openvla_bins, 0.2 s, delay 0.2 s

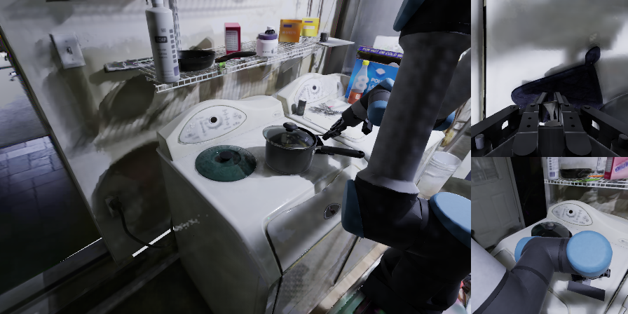R 393 -92 1023, -48 50 72, -48 53 -70, 12. Camera 567, 1 -82 -58

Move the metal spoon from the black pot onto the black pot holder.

127 130 129 128 128 127 1
